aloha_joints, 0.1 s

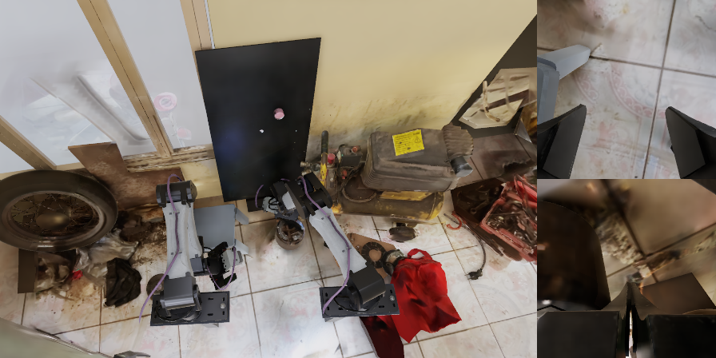R joints 22 187 110 -1 9 -53, 410 -118 78, 25 -7 -97, 93 -25 25, 0. L joints 6 175 34 60 43 76, 166 160 175, 19 -66 -73, -96 -28 1, 87. Camera -112 34 1413, 46 -3 -89, -4 -100 1
[0.109, 3.057, 0.599, 1.042, 0.749, 1.334, 1.00, 0.392, 3.270, 1.919, -0.016, 0.161, -0.930, 0.00]

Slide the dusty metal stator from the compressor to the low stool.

[0.109, 3.057, 0.599, 1.042, 0.749, 1.334, 1.00, 0.414, 3.279, 1.873, -0.052, 0.118, -0.890, 0.00]
